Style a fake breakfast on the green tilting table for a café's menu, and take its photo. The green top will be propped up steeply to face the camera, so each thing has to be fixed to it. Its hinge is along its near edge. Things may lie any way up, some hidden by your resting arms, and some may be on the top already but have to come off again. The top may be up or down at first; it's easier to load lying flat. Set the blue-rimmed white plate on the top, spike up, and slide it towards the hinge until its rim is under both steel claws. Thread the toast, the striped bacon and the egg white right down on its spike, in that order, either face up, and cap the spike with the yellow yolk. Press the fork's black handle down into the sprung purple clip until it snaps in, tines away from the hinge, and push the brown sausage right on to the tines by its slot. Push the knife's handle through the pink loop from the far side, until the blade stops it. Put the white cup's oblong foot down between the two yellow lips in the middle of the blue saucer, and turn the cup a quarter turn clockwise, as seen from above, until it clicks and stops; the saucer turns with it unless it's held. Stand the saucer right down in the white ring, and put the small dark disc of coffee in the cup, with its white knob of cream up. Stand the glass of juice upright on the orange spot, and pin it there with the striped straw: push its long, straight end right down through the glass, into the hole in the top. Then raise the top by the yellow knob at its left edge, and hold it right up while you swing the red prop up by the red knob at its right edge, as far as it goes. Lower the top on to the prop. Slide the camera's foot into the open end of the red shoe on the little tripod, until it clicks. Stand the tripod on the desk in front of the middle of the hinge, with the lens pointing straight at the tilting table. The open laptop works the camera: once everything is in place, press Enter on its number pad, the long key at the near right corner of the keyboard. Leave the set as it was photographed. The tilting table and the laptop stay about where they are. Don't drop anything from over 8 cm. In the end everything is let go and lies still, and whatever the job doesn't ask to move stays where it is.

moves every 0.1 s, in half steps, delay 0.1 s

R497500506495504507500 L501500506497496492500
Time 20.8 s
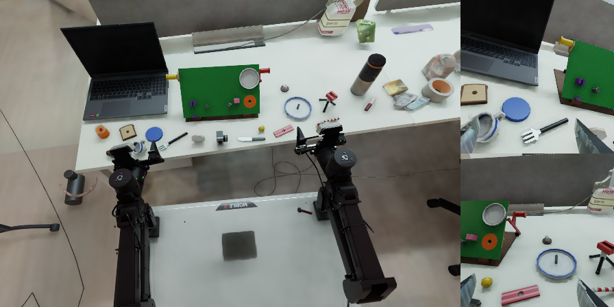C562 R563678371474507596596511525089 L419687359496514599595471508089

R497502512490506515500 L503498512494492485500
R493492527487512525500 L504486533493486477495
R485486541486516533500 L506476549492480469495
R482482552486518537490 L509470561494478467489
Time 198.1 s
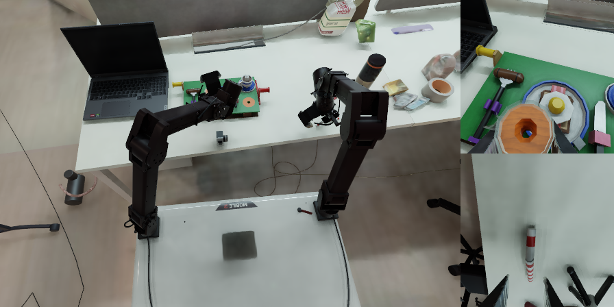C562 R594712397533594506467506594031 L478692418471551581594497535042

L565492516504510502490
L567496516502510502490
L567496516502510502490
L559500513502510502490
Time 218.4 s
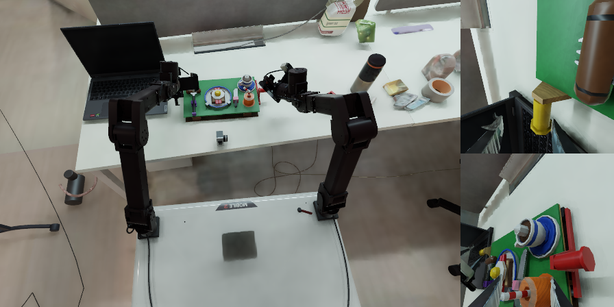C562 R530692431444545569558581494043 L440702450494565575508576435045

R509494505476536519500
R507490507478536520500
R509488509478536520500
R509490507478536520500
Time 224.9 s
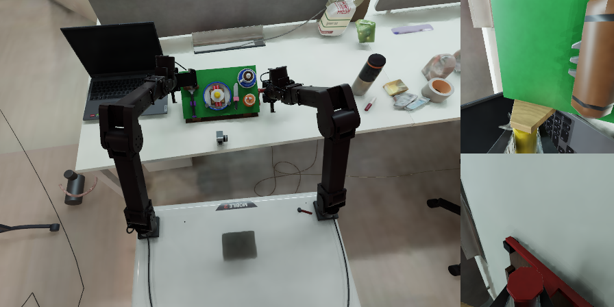C562 R535708440476567570505573432018 L441689442495566575509575435018

L503454460
L501468472
L501474476
L501476476
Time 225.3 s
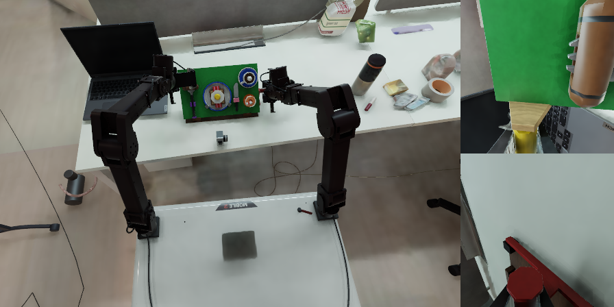C562 R535708440476567570505573432018 L441684437495565576509576435018

L501478476
L500480480
L500482482
L500484482
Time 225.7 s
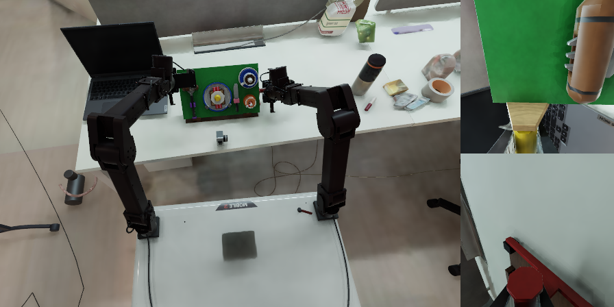C562 R535708440477567570504573432018 L441681433495565576509576435018

L500484482
L500484482
L500488486
L499490492
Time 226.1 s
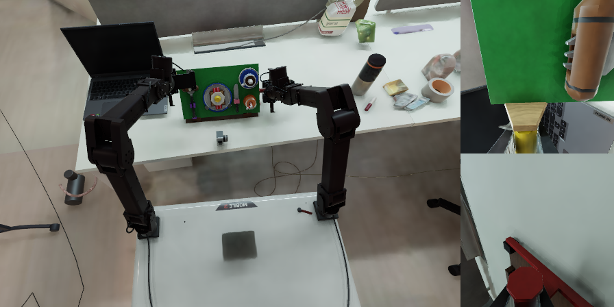C562 R535708440477567570504573432018 L442680431495565576509576435018

L499492494
L499492494
L498492496
L498492496
L498494496
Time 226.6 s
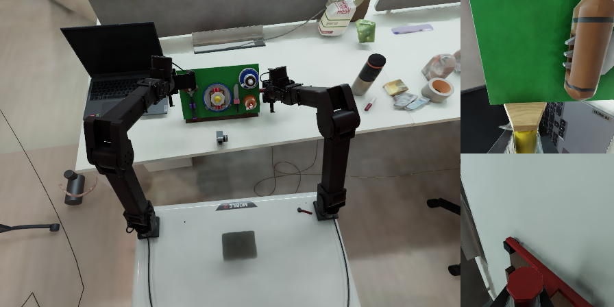C562 R535708440477567570504573432018 L442680431495565576509576435018

L500494498
L500496500
hold
L500496502
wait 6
R498490504500498500490 L499496488500498502490
R495480507500496500490 L499492476
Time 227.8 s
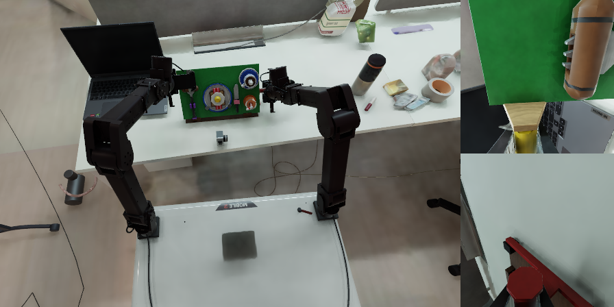C562 R535708440477568570504572431018 L442679430494565576508576435018

R494466515 L498494480
R493456525504494500490 L497500492
R494452536506496501490 L496502498
R494454538506496501490 L496500498
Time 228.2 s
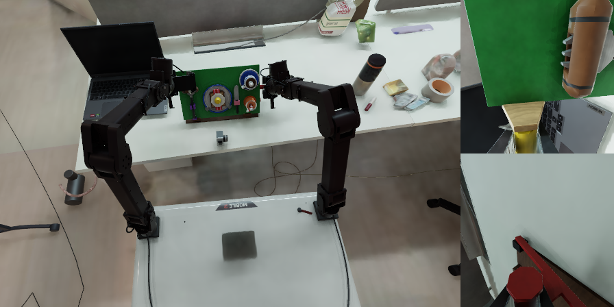C562 R534702443476569569504571430018 L442679428494565576508576435018

R493458541504496498490 L496500498
R493462543506496499490
R494470534506496499490 L496500498
R493476529506496499490
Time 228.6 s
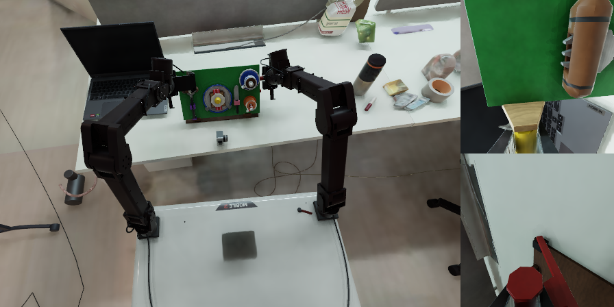C562 R534697448476569568504571429018 L442679428494565576508576435018

R492478531508496499490
R492478531508496499490
R495480528508496499490
R495482526508496499490
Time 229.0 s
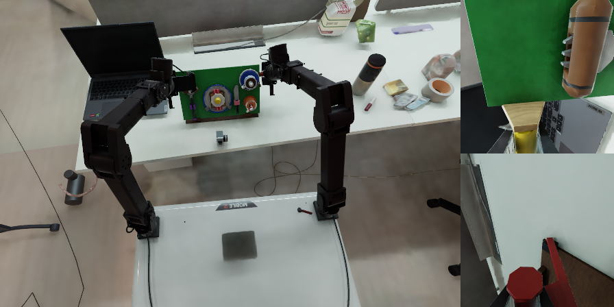C562 R533695452476570568504571429018 L442679428494565576508576435018

R493484527508496499490
R493484527508496499490
R495484526506496499490
R496488520506496499490
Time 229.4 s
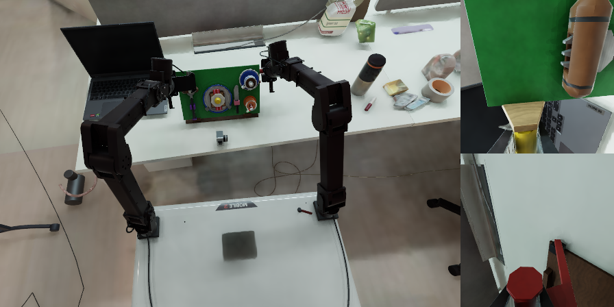C562 R533694455476569568504571429018 L442679427494565576508576435018

R496490514508496499490
R497490512508496499490
R495490511508496499490
R495490511508496499490
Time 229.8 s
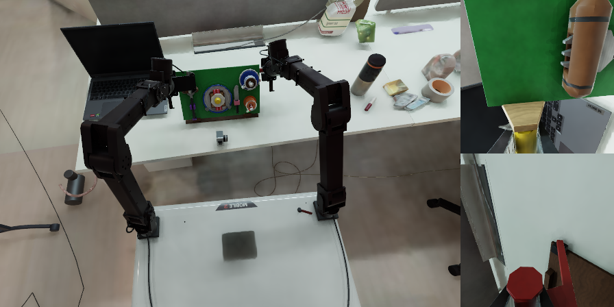C562 R533694455476569568504571429018 L442679427494565576508576435018

R497490512508498499490
R497490512506498499490
R497490510506498499490
R497492510506498499490
R497492508 L500504504500498500490
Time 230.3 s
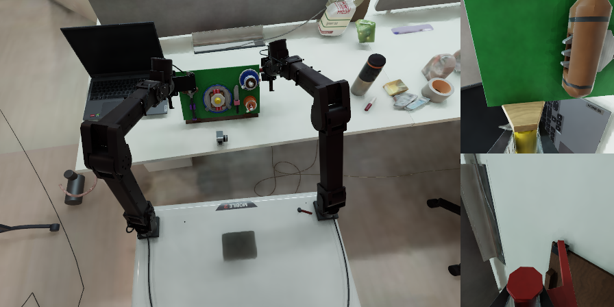C562 R533694455476569568505571430018 L442679427494565575508576435018

R497492508 L497506508
R497492508 L496512518
R497492508 L497516528
R497492508 L497514524
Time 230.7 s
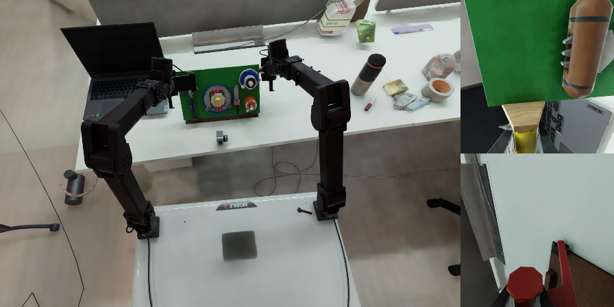C562 R533694455476569568505571430018 L442679429494565575508576435018

R497492508 L497514522
R497492508 L497514522
R497492508 L497514522
R497492508 L498512520
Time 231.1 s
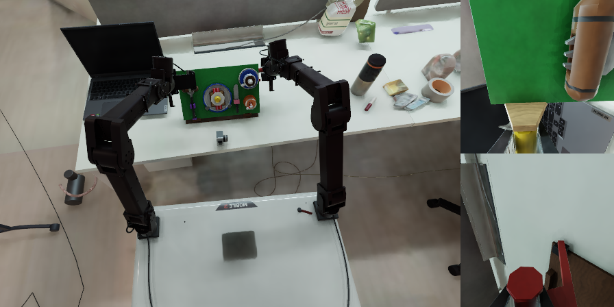C562 R533694455476569568505571430018 L441681432493565575508576435018

R499492508 L498514520
R499492506 L498514520
R499492506 L498514520
R497492506 L498510514
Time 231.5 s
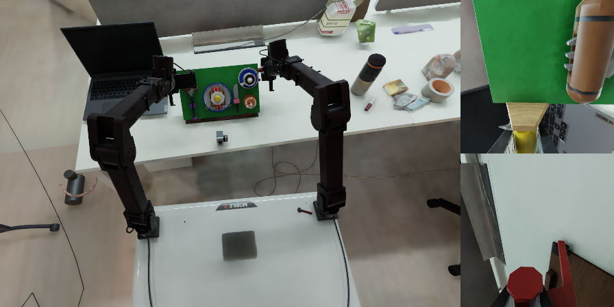C562 R533694455476569569505572430018 L441682434493565575508576435018

R497492506 L499508510
R499492506 L499506508
R499492506 L499506508
R499492506 L499506508
R499492506 L499506508
R499492506 L499506506
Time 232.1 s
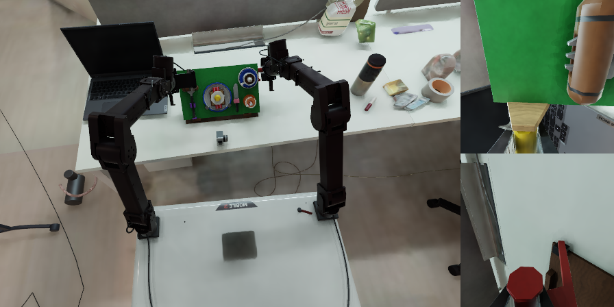C562 R533694455476568569505572431018 L441683434493565575509576435018

R500492504 L499504506
R500492504 L499504506
R500494504 L500504504
R500494502 L500504502
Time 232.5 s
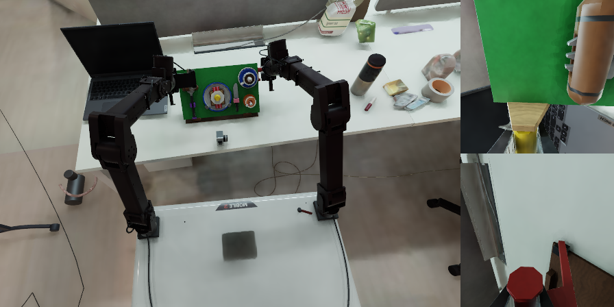C562 R533694456476568569505572431018 L441683435493565575508576435018

R500494502 L500504502
R500494502
R500494502
R500494500
R500496500
R500496502500500500516 L502504500500498498515
R500494502500500500516 L502504500500498498515
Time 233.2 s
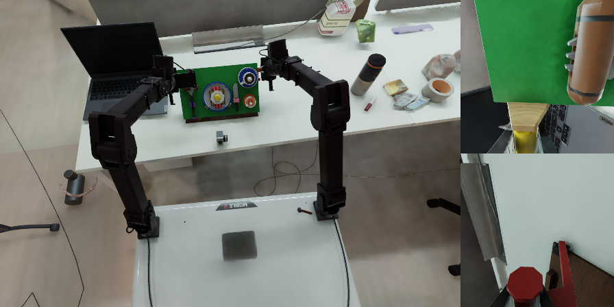C562 R533694456476568570505573431020 L441683435493565576508576436021

R506480483500500500513 L502488480498498498512
R511474461 L513476457495502495500
R518470452495500493500 L518468446497500490500
R522476450494502485500 L521470444500496484500
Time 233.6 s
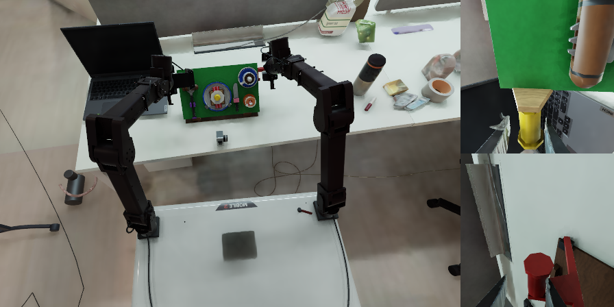C562 R534683454476563574505577436034 L440678431491563577509577437033

R535516442485504470500 L529488441503490472500
R548544435479506459500 L537498438506486462500
R554556436477506453500 L547508441509484457505
R559558440479506451500 L553510446511482455505
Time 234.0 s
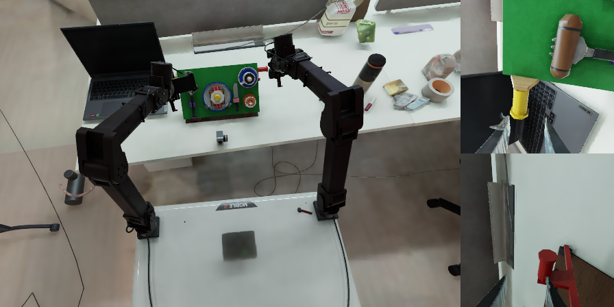C562 R542679448493565576517576437034 L444676420496561579527577442035

R561564441479508451500 L555514446511482455506
R563564441479508451500 L555516446511480455500
R565564443481506452500 L555518446511480455505
R567562445481506452500 L556518448511480457500
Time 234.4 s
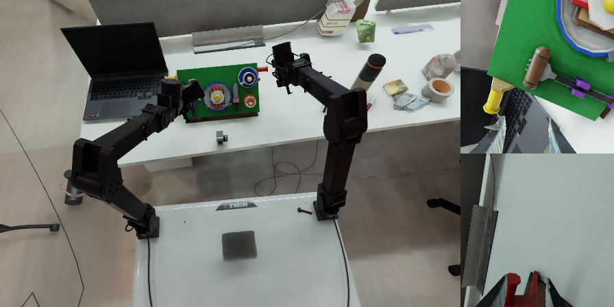C562 R552685441516566574533567433034 L453680410501555584551571453042

R567560447483508452505 L554518448511482457500
R567560447484508450505 L554520448511482457500
R567560447484508450500 L553520446511482457506
R567558447483506452500 L553520446511480457506
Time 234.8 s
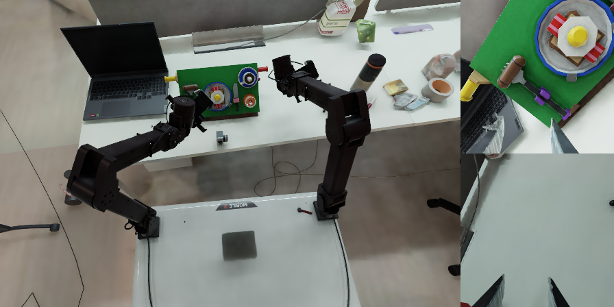C562 R563691435538559571547554430039 L462685399503548588571560464046

R562552449483506456500 L552520448511480459505
R560548453485506458500 L550520449511480459500
R549542459486506464500 L541520456508484465500
R536538466485504472500 L532518463505486470500
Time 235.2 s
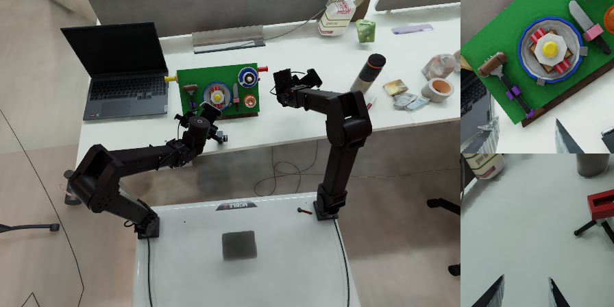C562 R572695430554548569555542428039 L470688390503540592586545477051

R532538469485504476500 L523514473505490476500
R530542467482502478500 L519516476502492480500
R530544467482502478500 L516514480502492484500
R528544469482504478500 L519516478502494484500
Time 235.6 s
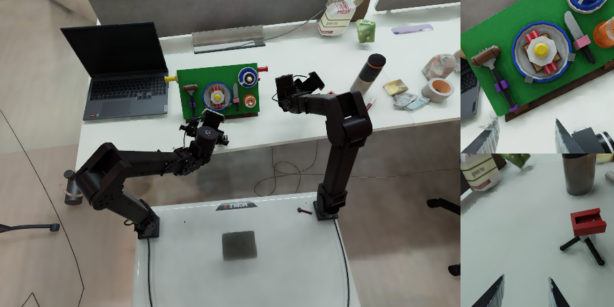C562 R577696428560541568558536427039 L474690386502536593592535484051

R528544469482504478500 L517516478502494484500
R530544469480504478500 L517516478502494484500
R530542469480502478500 L516516480502494484500
R530542471482502478500 L517516478502494484500
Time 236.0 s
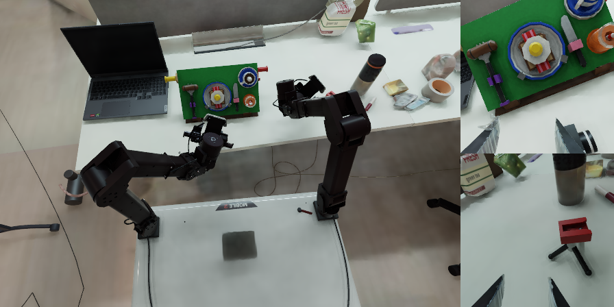C562 R580698426566535567560529425039 L477692383501533594596527489051

R529542473482504478500 L516516480502494484500
R527542473482504478500 L516516480502492484500
R527540473482502478500 L516518480502492484500
R529540475482502478500 L516518480502492482500
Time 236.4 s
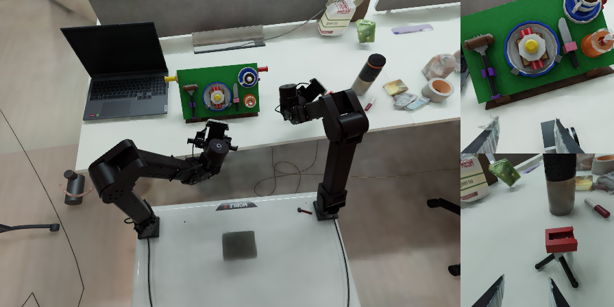C562 R585700424571528565561523424039 L480694379500530595598519494051

R529538479482502478500 L516520484504492480500
R528538481482504478500 L514520485504492480500
R518536482482502486500 L509514489501496488500
R516536484481500488500 L507514491501496488500
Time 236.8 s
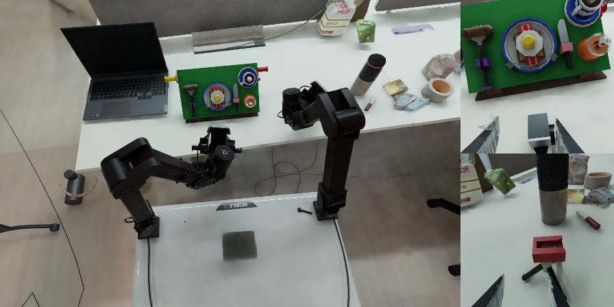C562 R589701424575520563560517422039 L482697377498527596600509499051

R516538486482500486500 L507518493501496488500
R518538486482500486500 L509518493501496488500
R518536488482500486500 L507518495501496488500
R515536490482500486500 L504518496501496488500
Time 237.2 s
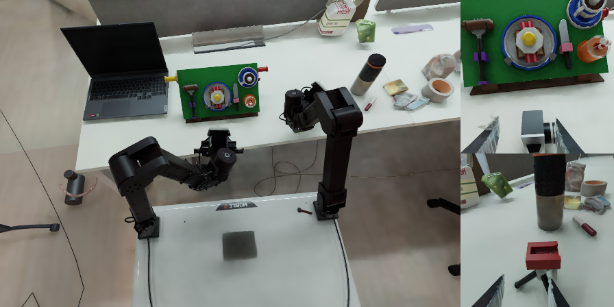C562 R591701424577516562561513422039 L483700377497525597600503502051

R515538490482502486500 L504516498501496488500
R509536489483500490500 L504512498501498492500
R503534488483498494500 L502506496
R501534488482498496500 L501504494
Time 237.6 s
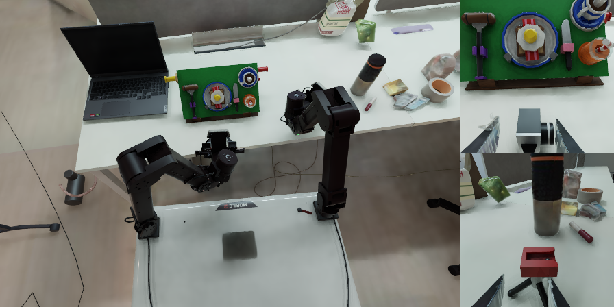C562 R593701425578512561560510421039 L484701377496524597600498505051

R502536486482498498500 L501506494
R502536486482498498500 L501506494
R500538486482498498500 L501506494
R499528492486498498500 L500506496
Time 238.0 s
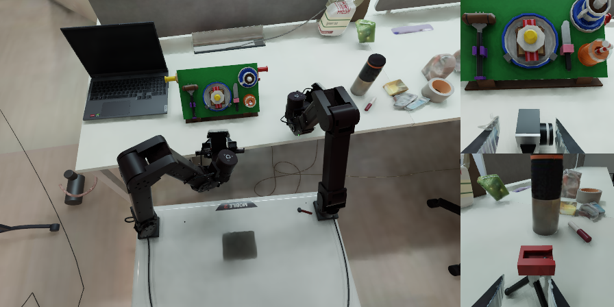C562 R593704424579514560560506420039 L484701377496524597600497505051

R500518496492498499500 L500504496
R500510498
R498506498
hold
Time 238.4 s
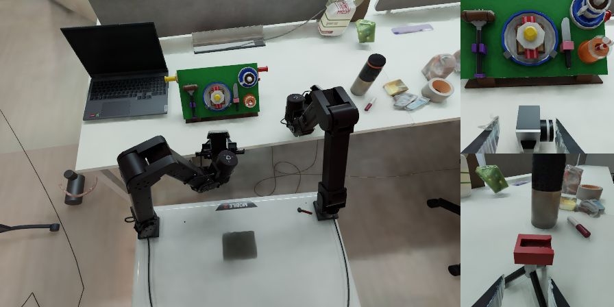C562 R593706423578516560561503421039 L484702377496525597600497504051

hold
R507502505 L501506506
R513504510 L501512510
R516502514 L500518514
R516500514 L500516516
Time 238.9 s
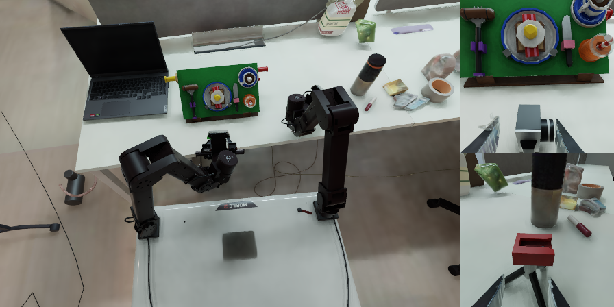C562 R595707424578516560561503421039 L484704378496525597600497505051

R515500514 L502514516
R515500514 L504514517
R514500516 L504514515
R514500516 L502516514
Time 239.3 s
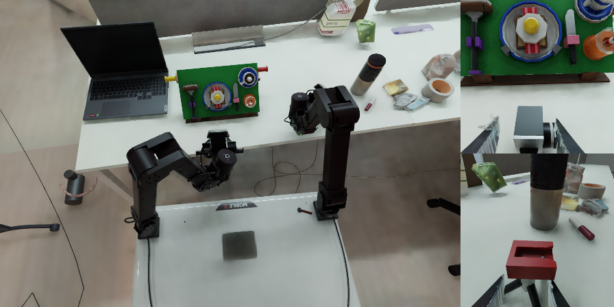C562 R599708426578516560561503421039 L483707380496525597600497505051

R509498511 L503510512
R505498507 L503506508
R502496504 L504502504
R500496504
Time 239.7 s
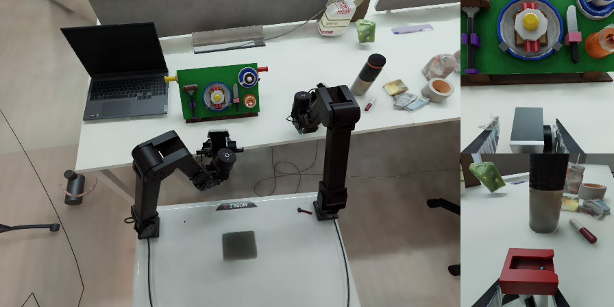C562 R601708427578517560560503420039 L483709382496525597600497505051

R500496504502502500462 L502500502500502502460
R498496504500502500462 L502500502500502502460
R500500500500502500477 L502500502500500500464
R500500498500500500481 L500500502500500500474
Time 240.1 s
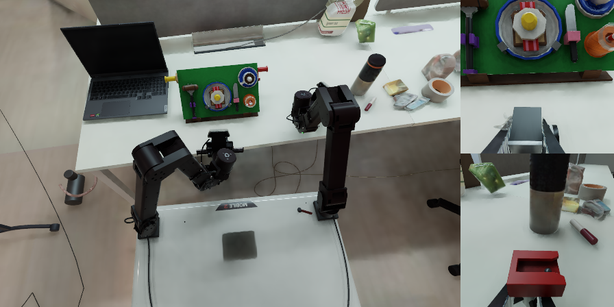C562 R601708428579516560560503420020 L484709382497525597600498504026

R500500498500500500481 L500500500500500500474
R500500500500500500481 L500500500500500500474
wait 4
R500482496 L500482500498500498490
R501464492500498498490 L500462500495500495490
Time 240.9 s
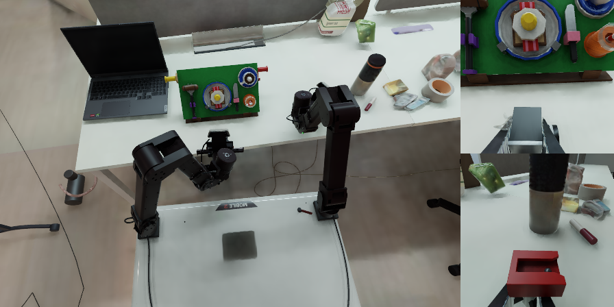C562 R601708427579517560560502420020 L484708382497526597600498504026

R493448473498488496490 L502456504485500488490
R485444458497478494490 L501464506476500485490
R486454468499480494490 L498482502477500489490
R471462470501478492490 L500488504473498487490
